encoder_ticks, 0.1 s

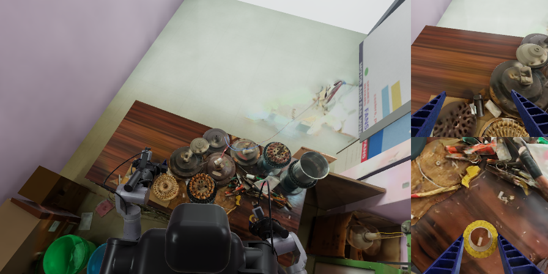R joints 45 -49 -6 -141 -44 51 -99, 176 -305 62, 44 21 -87, 42 -91 -1, 51. L joints -8 9 7 -137 14 84 92, 439 220 210, 80 -11 -59, -15 -99 -1, 103. Camera 58 -32 1267, 44 0 -90, 3 -100 2
2555,1495,1982,448,1542,2628,924,51,1955,2150,2123,485,2202,3001,3100,103

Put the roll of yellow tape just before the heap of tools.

2528,1502,1975,459,1545,2643,946,10,1955,2150,2123,485,2202,3001,3100,103
